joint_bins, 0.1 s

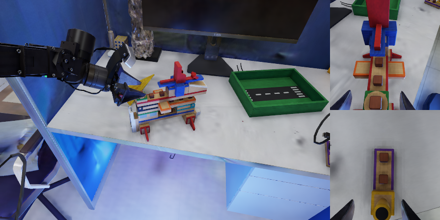R joints -44 82 44 -22 -9 -13, 265 -502 65, 45 -21 -87, -44 -90 -1, 53. L joints -13 101 71 -16 46 40, 397 71 167, 25 -84 -48, -96 -29 1, 53. Camera -57 8 536, 71 -2 -71, 0 -100 3

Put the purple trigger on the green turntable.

128 130 127 131 128 128 155 128 128 128 128 128 128 156
